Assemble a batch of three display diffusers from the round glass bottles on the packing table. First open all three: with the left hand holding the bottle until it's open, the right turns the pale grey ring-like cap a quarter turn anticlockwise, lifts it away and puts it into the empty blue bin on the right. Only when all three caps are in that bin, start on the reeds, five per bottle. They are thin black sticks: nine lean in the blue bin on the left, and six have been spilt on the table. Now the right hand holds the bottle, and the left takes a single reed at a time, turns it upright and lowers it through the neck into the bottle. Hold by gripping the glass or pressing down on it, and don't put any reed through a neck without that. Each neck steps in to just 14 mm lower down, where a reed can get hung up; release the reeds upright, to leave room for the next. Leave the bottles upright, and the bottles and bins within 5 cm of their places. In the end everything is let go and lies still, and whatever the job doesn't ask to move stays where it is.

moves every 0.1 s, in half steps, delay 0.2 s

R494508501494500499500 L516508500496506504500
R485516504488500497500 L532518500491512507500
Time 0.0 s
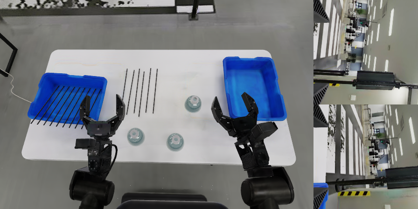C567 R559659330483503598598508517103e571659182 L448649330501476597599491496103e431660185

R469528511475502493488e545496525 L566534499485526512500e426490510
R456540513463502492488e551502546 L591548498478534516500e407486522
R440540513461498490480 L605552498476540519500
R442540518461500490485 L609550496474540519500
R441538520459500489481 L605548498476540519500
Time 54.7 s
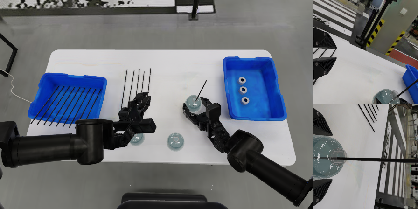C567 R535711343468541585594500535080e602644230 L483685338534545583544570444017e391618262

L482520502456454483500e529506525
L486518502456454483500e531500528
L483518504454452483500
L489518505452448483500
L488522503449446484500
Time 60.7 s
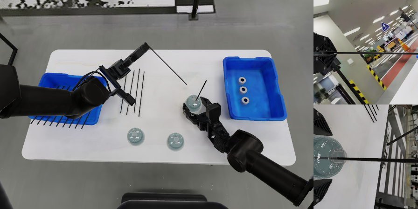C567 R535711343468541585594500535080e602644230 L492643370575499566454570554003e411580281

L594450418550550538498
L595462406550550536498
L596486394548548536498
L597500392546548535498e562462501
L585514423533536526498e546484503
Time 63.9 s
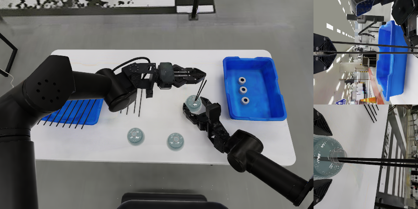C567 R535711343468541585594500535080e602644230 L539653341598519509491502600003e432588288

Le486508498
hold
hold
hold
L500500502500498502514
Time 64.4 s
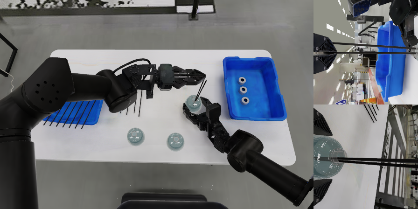C567 R535711343468541585594500535080e602644230 L539654340598519508491502600003e431589288

L500498502500498502509
L488488497502500502507
L476480495502500504500
L438480499510498517500e449440484
L408484498519496530500e437412473
L381502501526494541500
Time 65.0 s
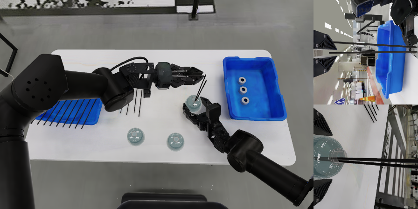C567 R535711343468541585594500535080e602644230 L533652340596525510490498600011e427582286

L376522492529496547500
L364538491531498550500
L362542489531502550500
L361546487529504547500
L363544485529508546500
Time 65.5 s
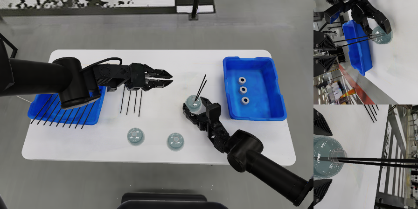C567 R535711343468541585594500535080e602644230 L501658339579557524495467594011e417561278

L361544483529512546505
L361540483527512543505e479466468
L360538478526514539505e471474469
L362532477524518537500
L358530474522520537500
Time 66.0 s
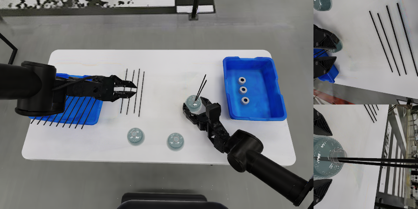C567 R535711343468541585594500535080e602644230 L466669335556575534523446581016e414550271

L358528474520522534500
L358524472518524534500
L356522470519524532500e468496476
L357518468517526532500e472498481
L357516466513528530500
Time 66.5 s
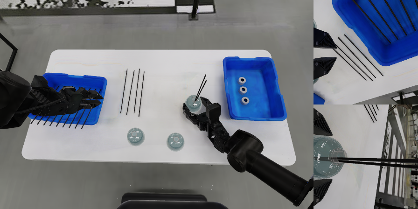C567 R535711343468541585594500535080e602644230 L430675329539583540557444560017e411547267

L357510468513532530500
L352506470513532530500e593526571
L353508464507534531500e635566608
L346514453502538534500
L343518450500540534500
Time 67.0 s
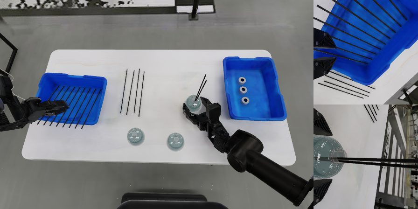C567 R535711343468541585594500535080e602644230 L397677323532586541583454531017e416554272

L347516451498542534500e507624549
L375526466497538528500e485610528
L400536475495532524500
L447532490498520514500
L480524500499508506500e503552508
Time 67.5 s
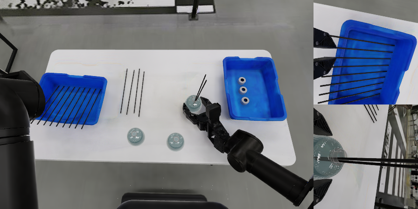C567 R535711343468541585594500535080e602644230 L364682314522592532597477499017e424577286

L496512504e511538507
L497508494
L496498498
hold
hold
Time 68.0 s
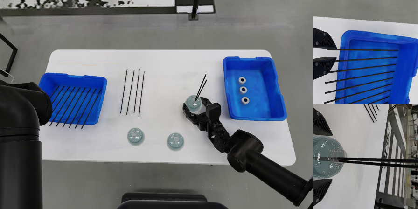C567 R535711343468541585594500535080e602644230 L362685314521592532598479495017e423586287

L494506495
L491514491
L494528495e504544502
L502540502e511558505
L506538501
L502526502
L502512504500498500483
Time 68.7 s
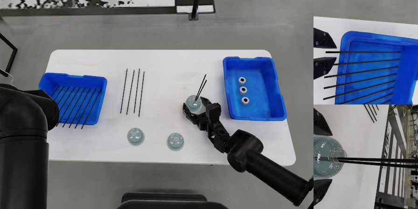C567 R535711343468541585594500535080e602644230 L362691314521593531598479495017e423592287

L500506500500498500483e508522501
L498502500500498500490e508520501
L498504496
L502486496
L509470495500496500500
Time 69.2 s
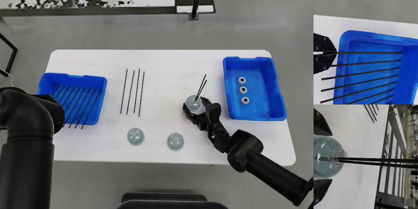C567 R535711343468541585594500535080e602644230 L362693315521592532598479496003e426594287

L532438498506488499498
L555418496508480497498
L588420504510468497498
L614430511511460495498
L649432535518458486498
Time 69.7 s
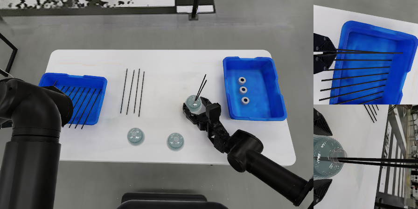C567 R535711343468541585594500535080e602644230 L371680313515592536598480509003e434579285

L655444537514460485498
L653454535510462485498
L653456537510464485498e502400412
L651460537506466487498e503424422
L651460539504468484498
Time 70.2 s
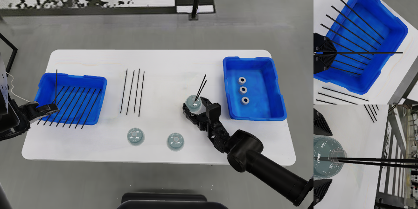C567 R535711343468541585594500535080e602644230 L405667321505586550585470543003e437539268

L650458541502470484498
L647460538500470484498e498472462
L644456540500470484498e483482472
L644452544498470482498
L646448544496472479498
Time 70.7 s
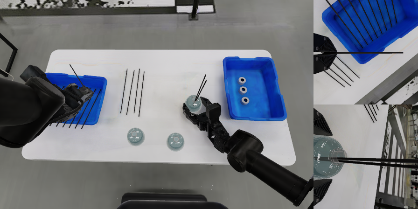C567 R535711343468541585594500535080e602644230 L438658331499586551562460568003e439529256

L642444544496474479498e501506508
L640442540493474475498e486512519
L643442534489474471498
L640438530487474468498
L636434525484476464498e496524532
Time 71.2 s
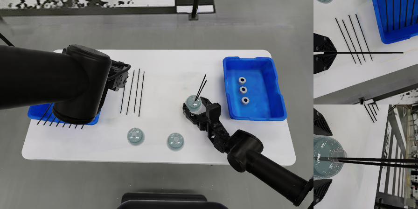C567 R535711343468541585594500535080e602644230 L473645340503589545532457584003e439530258

L629436514481480458498e472532539
L630440504477480451498
L616452493473486451498
L598460489473490451498e456540537
L582478483474494449498e437552543
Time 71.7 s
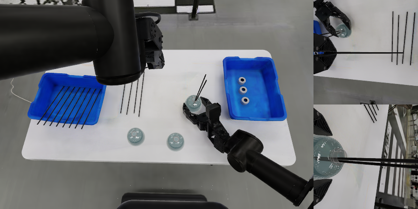C567 R535711343468541585594500535080e602644230 L505630341531591529501469595003e437536265

L579492475474498447498
L575512476475502449498
L573524480475504451498
L566532489482502466498
L558530500488502479498
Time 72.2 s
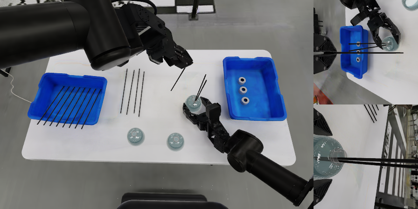C567 R535711343468541585594500535080e602644230 L525629337568572511491493599003e427548274

L548516503495502487498
L528512503497502494498
L514502504
L506500501
hold
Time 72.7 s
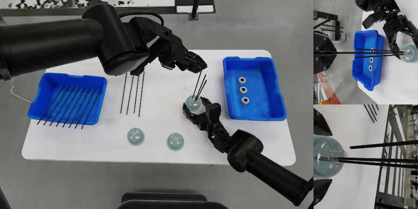C567 R535711343468541585594500535080e602644230 L534634337575565507491500600003e428558280

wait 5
L502504500
L504508502
L506516503
L508522505
L506530505
L504532504
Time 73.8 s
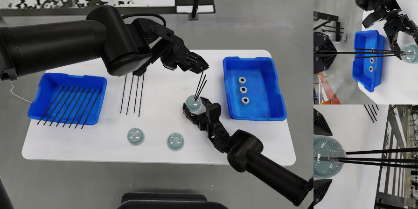C567 R535711343468541585594500535080e602644230 L536636337576565506492500600003e429560281

L500532504
L500528502e495526509
L493526507e491528509
L491522509496498500498
L486524515
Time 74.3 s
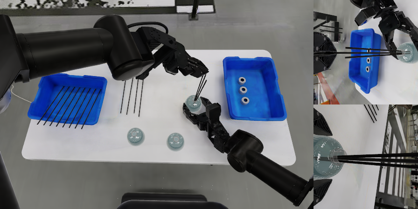C567 R535711343468541585594500535080e602644230 L537643338576565506492500600003e430564283

L484526516496498498498
L489530511
L491532507
L496532504
L496532504
